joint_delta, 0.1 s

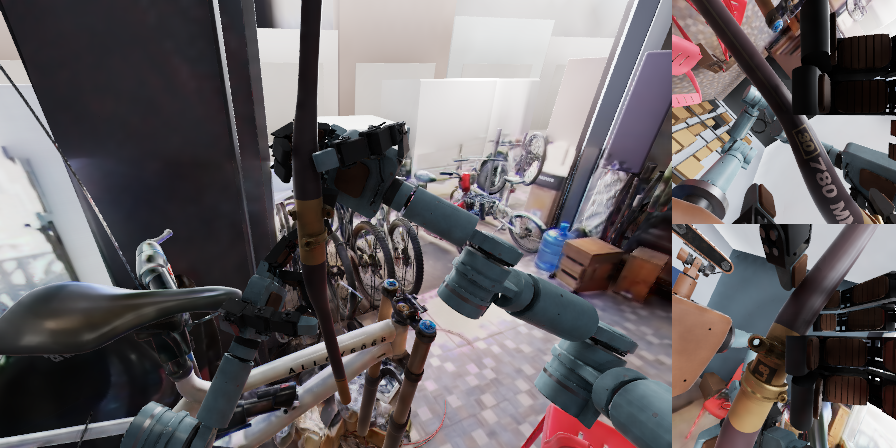R joints 161 -76 31 97 -6 -23 -31, 381 -60 1615, -70 71 -1, -71 -70 4, 29, tips -73 -76 106, -77 -117 114, -51 -121 109, -14 -81 61, 5 -92 53. L joints -111 -106 -65 69 21 36 78, 387 -82 1415, -59 -81 0, 76 -56 32, 142, tips -81 48 120, -116 206 91, -90 218 87, -12 82 60, 8 92 53. Torso joints 371. Base. Head -15 25. Camera 43 -13 1697, 87 -23 -44, -26 -96 -1

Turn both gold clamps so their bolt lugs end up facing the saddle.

R500500500500500500500471t500500500i500500500m500500500r500500500l500500500 L506527516558488446482503t500500500l500500501 B500500500
